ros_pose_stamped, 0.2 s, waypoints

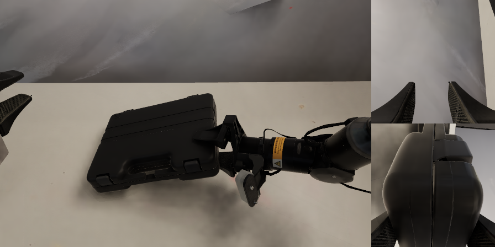R 362 -42 98, 40 87 -28, 4 29 96, 57. L 324 238 276, 92 -38 -12, -9 9 -99, 31. Camera 12 -11 492, 73 1 -68, 0 -100 -2
right_pose: {position: {x: 0.3625, y: -0.0424, z: 0.0981}, orientation: {x: 0.136, y: 0.790, z: 0.578, w: 0.153}}
right_gripper: {position: 0.0566}
left_pose: {position: {x: 0.3238, y: 0.2378, z: 0.2757}, orientation: {x: -0.401, y: 0.632, z: -0.541, w: 0.383}}
left_gripper: {position: 0.0307}

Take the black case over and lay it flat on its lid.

right_pose: {position: {x: 0.3635, y: -0.0436, z: 0.0987}, orientation: {x: 0.124, y: 0.788, z: 0.583, w: 0.158}}
right_gripper: {position: 0.0161}
left_pose: {position: {x: 0.3238, y: 0.2382, z: 0.2755}, orientation: {x: -0.401, y: 0.633, z: -0.540, w: 0.383}}
left_gripper: {position: 0.0302}
